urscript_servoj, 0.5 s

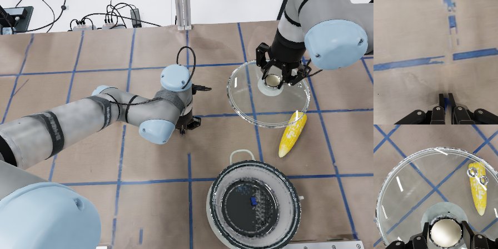R joints 89 -84 97 -104 -90 41, 527 -250 246, 0 0 -100, -67 -75 0, 47. L joints -113 -120 -104 -46 90 -16, 494 15 14, 0 0 -100, -13 -99 0, 9. Camera 133 -25 808, 43 3 -90, -3 -100 -5
servoj([1.5594, -1.4719, 1.6971, -1.8107, -1.5742, 0.7192]) # right
rq_move(118) # right
servoj([-1.9732, -2.0890, -1.8139, -0.8089, 1.5761, -0.2821]) # left
rq_move(228) # left

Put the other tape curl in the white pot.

rq_move(234) # right
servoj([-2.0845, -1.9134, -1.7853, -1.0099, 1.5765, -0.3935]) # left
rq_move(254) # left
